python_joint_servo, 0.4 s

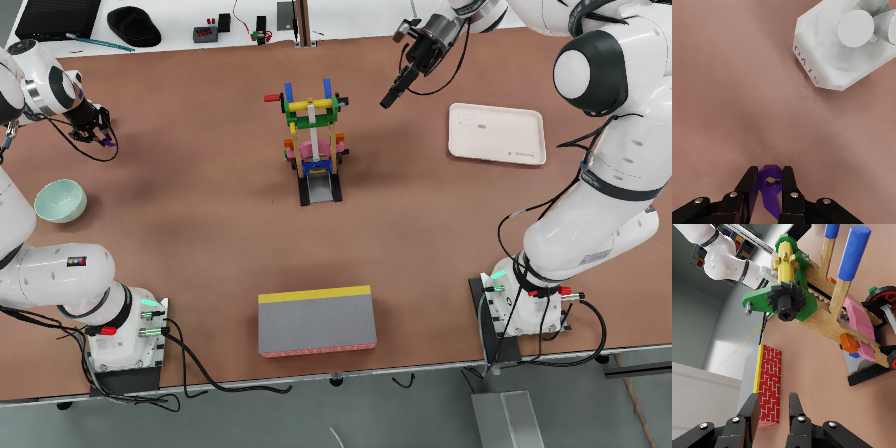R joints 13 17 0 -109 53 85 -72, 413 -193 292, -60 67 -44, 61 3 -79, 29. L joints 2 24 11 -122 -7 145 -31, 556 668 55, 0 -1 -100, 76 -65 0, 24. Camera -264 -18 1050, 42 -2 -91, -8 -100 -1
right.servo_j([0.228, 0.295, 0.003, -1.904, 0.932, 1.482, -1.255])
right.gripper.move(0.029)
left.servo_j([0.042, 0.425, 0.186, -2.123, -0.126, 2.531, -0.544])
left.gripper.move(0.024)

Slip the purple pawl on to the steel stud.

right.servo_j([0.249, 0.203, 0.005, -2.015, 0.973, 1.560, -1.190])
right.gripper.move(0.040)
left.servo_j([0.001, 0.359, 0.183, -2.201, -0.109, 2.547, -0.597])
left.gripper.move(0.000)
